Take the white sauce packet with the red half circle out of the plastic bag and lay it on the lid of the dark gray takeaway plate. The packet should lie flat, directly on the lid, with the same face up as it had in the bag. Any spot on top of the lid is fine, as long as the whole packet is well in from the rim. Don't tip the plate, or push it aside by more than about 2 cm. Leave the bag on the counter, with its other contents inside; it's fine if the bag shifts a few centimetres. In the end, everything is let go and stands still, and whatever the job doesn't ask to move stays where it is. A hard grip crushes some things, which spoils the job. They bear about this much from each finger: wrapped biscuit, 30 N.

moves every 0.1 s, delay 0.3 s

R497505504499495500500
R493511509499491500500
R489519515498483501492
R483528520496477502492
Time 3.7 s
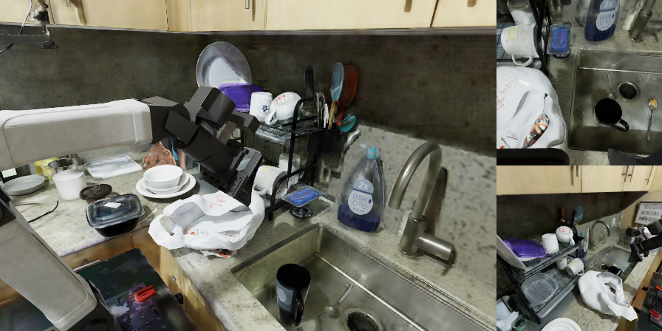C524 R500581385554568550569500427073

R478538523494472503492
R476544524493470504500
R477548525493470504491
R477550525492469504500
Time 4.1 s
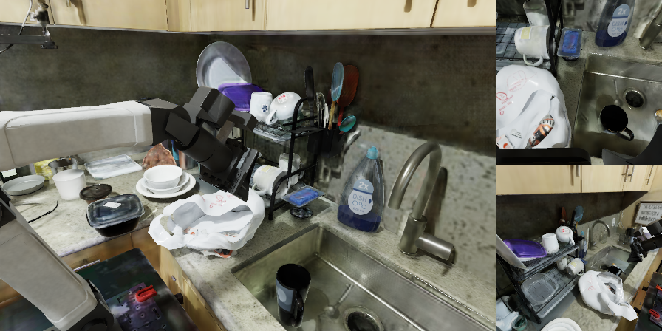C524 R499581388550566556575499434060

R476549525493469504492
R476547524493469504500
R475546523493469503492
R475547523493469503500
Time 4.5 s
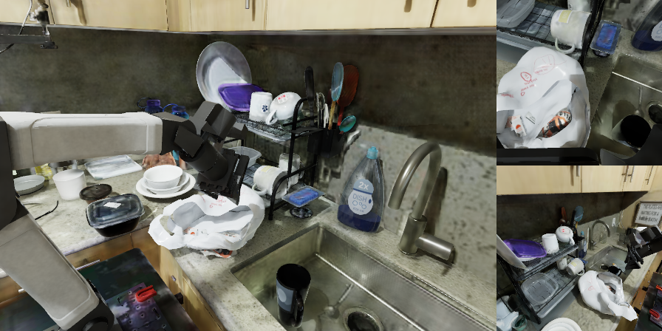C524 R493591396532569565591497459055

R474547521493469504493
R474548520493469504500
R475544518494471504492
R477538517495474503500
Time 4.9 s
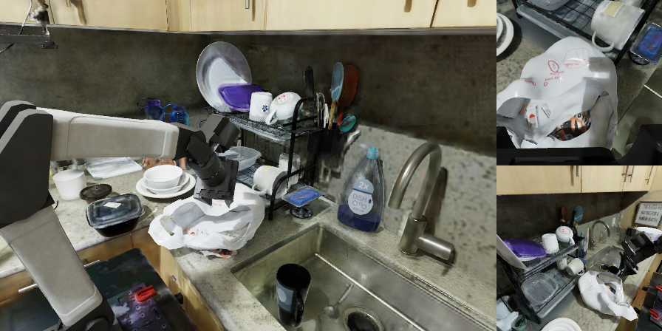C524 R488599404512572569599496486045

R481530515496477502500
R486521510498484502500
R489517509498486502496
R489516507498488502500
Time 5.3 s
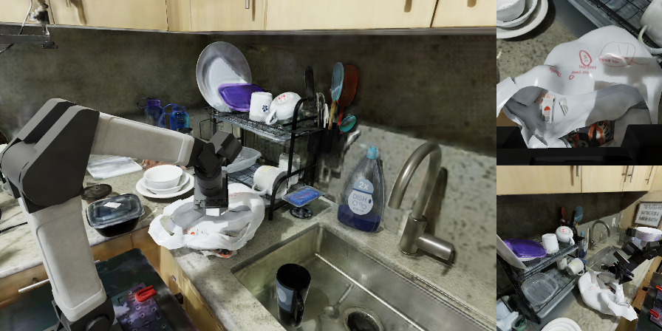C524 R482610409493576565599499511034

R489518507497488503500
R487520505496489503500
R487520504495489504500
R487520503495490504500
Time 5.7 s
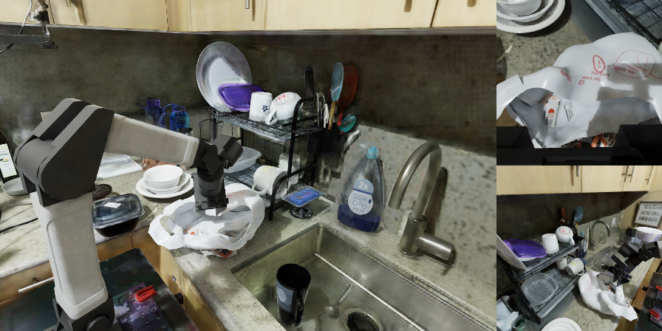C524 R480612412487575565597497523028

R487520502495490504500
R487519499495492504500
R488517497495493504500
R489515496495495505500
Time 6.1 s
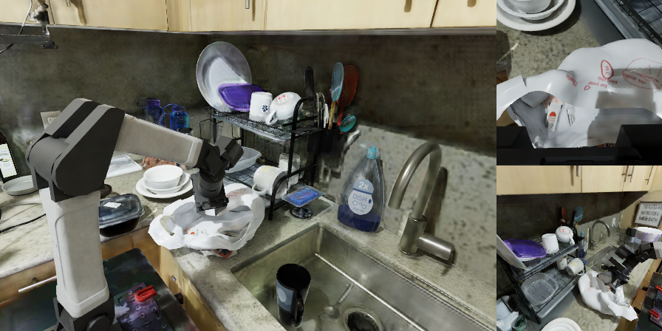C524 R479614415483575564596497529029

R489515496494496505500
R490515495494497505500
R489516495494497505500
R490514494495497504500
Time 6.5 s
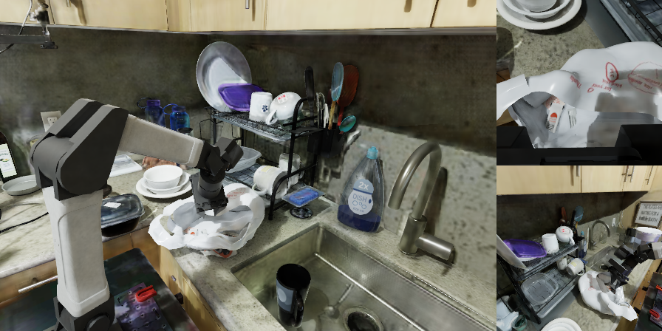C524 R479615416481575563594496533029

R493509496497498503500
R496504497
R498502498
R499502499
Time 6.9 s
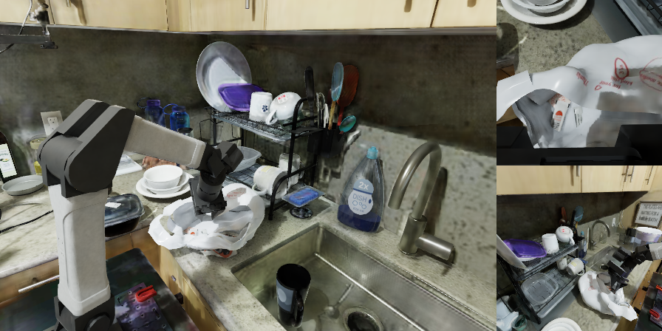C524 R477618415477577560593500536029

R500502499
R500502499
R500502499
R500502499
R500502499
R500502499
hold
R500502499
R500502499
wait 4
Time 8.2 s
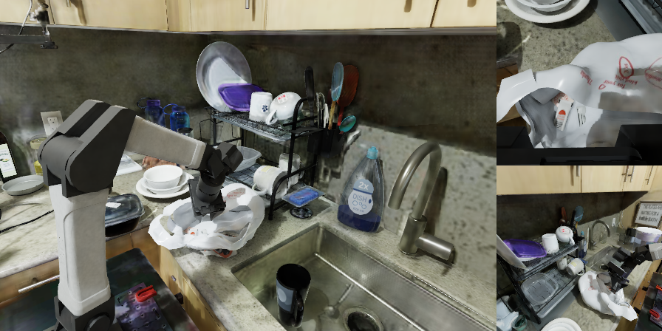C524 R476618414476577559593501537029

hold
R499501503499501501494
R497501505499502503494
R495502507499502504500
R494499509500503505505
R493496511500503505500
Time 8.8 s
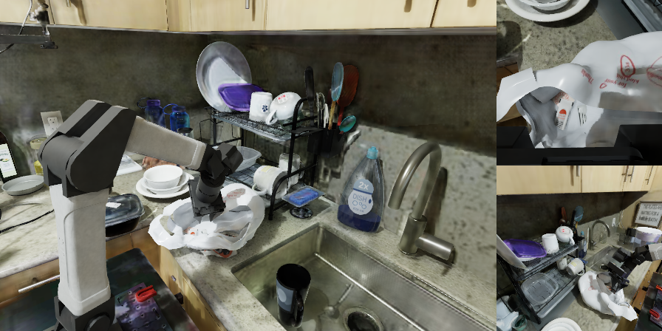C524 R476619414475577558593502537023

R494494513501504505500
R494494514501504504500
R496492516502504504493
R497491517502504504493
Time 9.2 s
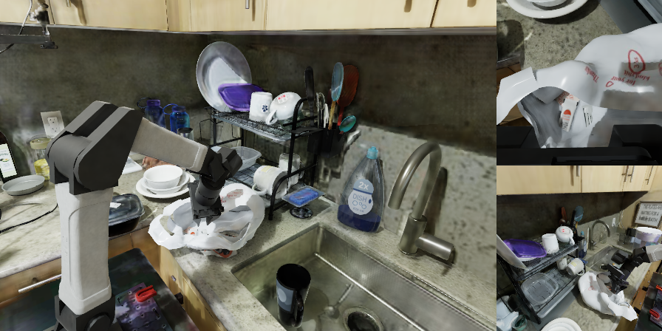C524 R474621414473578556593507536023

R498490519503505504500
R499489520503505504505
R498489521504504504500
R500488520504504503500
